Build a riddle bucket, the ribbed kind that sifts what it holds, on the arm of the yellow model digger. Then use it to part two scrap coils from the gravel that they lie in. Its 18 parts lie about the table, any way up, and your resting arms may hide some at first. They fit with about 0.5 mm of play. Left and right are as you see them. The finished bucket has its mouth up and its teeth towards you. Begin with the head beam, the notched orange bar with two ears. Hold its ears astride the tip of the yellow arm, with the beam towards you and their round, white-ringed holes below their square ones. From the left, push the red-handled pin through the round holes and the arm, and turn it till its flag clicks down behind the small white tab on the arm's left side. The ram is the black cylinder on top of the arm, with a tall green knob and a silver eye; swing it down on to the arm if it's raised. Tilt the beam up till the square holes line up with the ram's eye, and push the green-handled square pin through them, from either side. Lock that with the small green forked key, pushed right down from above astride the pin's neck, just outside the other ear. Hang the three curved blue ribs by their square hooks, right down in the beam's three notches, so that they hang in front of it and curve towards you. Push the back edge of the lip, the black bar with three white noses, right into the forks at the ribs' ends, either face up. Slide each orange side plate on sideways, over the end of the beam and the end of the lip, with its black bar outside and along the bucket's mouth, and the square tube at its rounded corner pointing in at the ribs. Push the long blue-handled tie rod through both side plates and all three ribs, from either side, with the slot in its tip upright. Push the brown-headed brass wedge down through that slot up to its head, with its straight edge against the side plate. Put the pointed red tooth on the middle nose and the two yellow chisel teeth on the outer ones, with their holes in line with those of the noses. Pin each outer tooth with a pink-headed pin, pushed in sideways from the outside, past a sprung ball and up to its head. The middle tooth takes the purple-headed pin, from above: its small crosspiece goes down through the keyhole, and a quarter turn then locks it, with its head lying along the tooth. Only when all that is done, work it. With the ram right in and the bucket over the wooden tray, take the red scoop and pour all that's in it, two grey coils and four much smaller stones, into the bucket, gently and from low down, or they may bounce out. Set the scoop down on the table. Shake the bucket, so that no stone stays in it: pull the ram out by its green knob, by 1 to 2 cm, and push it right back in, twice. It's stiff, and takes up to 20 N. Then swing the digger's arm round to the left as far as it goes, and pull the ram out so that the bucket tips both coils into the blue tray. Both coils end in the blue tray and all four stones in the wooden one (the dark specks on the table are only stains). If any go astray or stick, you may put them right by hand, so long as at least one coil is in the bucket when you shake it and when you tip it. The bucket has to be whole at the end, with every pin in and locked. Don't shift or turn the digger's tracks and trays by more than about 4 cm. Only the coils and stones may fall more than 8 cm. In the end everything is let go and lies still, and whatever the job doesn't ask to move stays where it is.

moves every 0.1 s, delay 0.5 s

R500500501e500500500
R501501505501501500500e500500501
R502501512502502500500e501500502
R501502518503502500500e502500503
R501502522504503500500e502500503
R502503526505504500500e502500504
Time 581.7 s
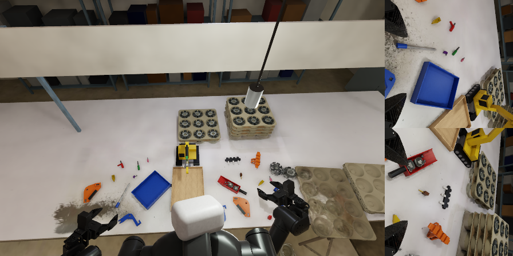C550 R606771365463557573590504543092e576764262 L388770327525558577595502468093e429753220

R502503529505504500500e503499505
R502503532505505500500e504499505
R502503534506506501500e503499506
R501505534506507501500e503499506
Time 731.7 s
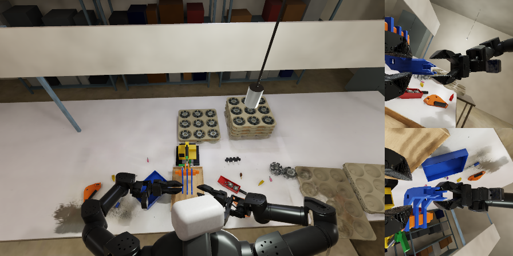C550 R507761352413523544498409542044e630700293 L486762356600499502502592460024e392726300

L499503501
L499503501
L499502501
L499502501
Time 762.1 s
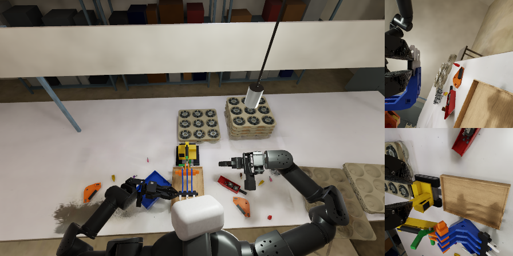C550 R541736378450578537413455477030e628692299 L479759344597523493498539592016e382730273

L500501503
L499501503
L499500502
L499500502
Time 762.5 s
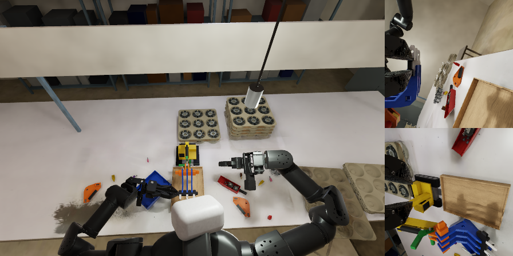C550 R541736378450578537413455477030e628692299 L479759346597523492498539592016e383730274

L500500502
L500500502
L500500502
L499500502
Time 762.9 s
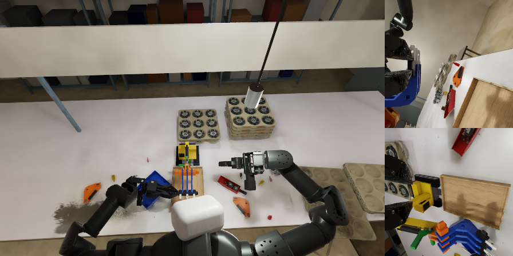C550 R541736378450578537413455477030e628692299 L479760346597523492498540592016e383731275

L499500502
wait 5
L499500502500499501522
L500500502500499501522
L500499500500500501519
L501499496500501500507
L501499496
L501500496
L501500496
L501500496
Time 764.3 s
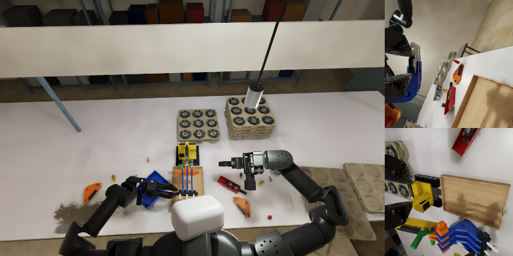C550 R541736378450578537413455477030e628692299 L479760347597524494496539592032e383731275

L501500497
L501500498
hold
hold
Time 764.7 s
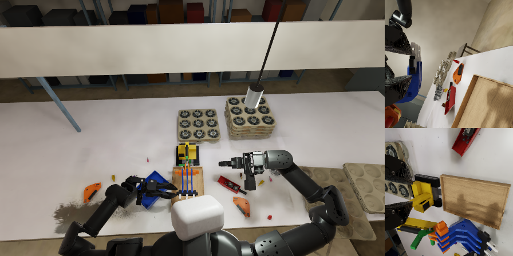C550 R541736378450578537413455477030e628692299 L479760347597524494496539592036e383730275

L493499499e497495500
L478495500499501499500e490484499
L472495502e488480499
L483499503e493488500
L495500501
hold
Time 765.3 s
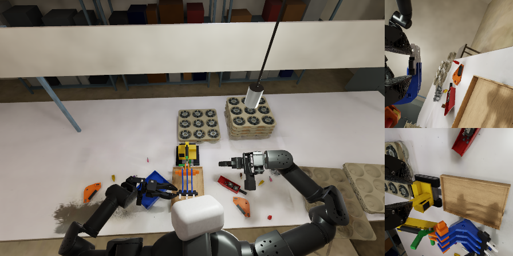C550 R541736378450578537413455477030e628692299 L479759347597524493497539592036e383730275

hold
hold
hold
hold
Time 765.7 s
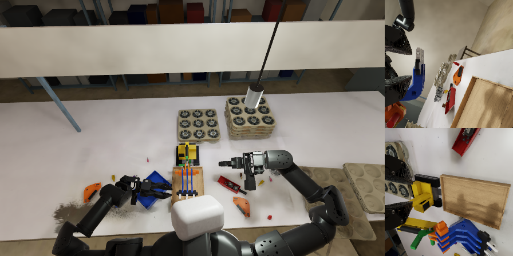C550 R541736378450578537413455477030e628692299 L472758347597523492498540592036e380725274

hold
L492510509501496502500e500501498
L466534532502485510500e498501491
L423566556503472522500e496499482
L373587566505462532500e493495475
L409556538503475521500e495496483
L385554525502474525500e495493482
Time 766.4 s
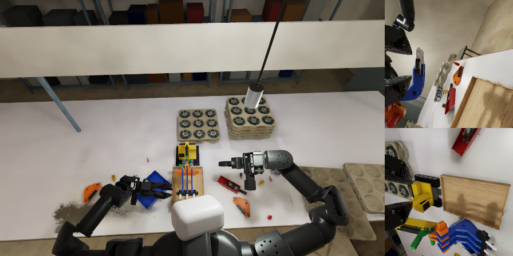C550 R541736378450578537413455477030e628692299 L471758347597524493497539592036e380725273

L330562523504466538500e494490477
L368543510501475527500e495492484
L372525493501479526500e496491485
L345518483502477534500e495489483
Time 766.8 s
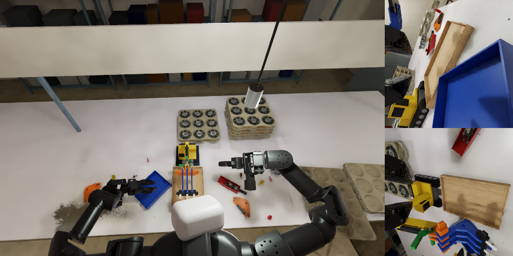C550 R541736378450578537413455477030e628692299 L438783367581551529453527584036e378724267

L386511481500483524500e496491488
L420499481501489517500e497492492
L436497484501492515500e498494494
L458499487499495509500e499496497
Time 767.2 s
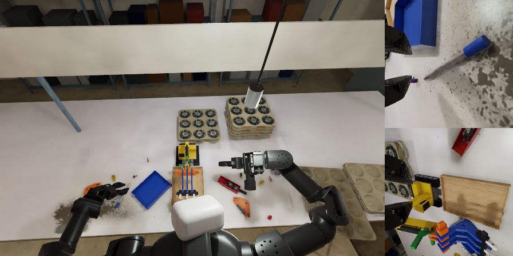C550 R541736378450578537413455477030e628692299 L386802373539575554421498561036e376721260

L491499497
hold
hold
hold
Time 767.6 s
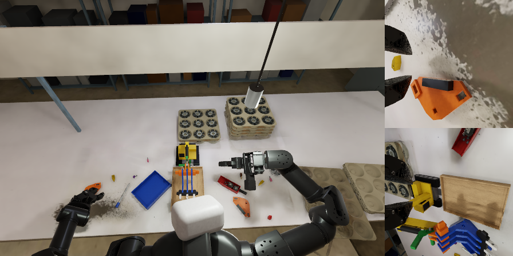C550 R541736378450578537413455477030e628692299 L343806365500581559415469543036e375718256

L499505504
L499509508
L500509507
L501510506500501500495
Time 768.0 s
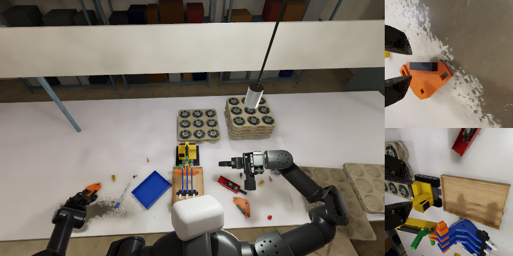C550 R541736378450578537413455477030e628692299 L336805363495581558415466541036e375717256

L500510506
L501509505
L501506504
L501505503
L501504501
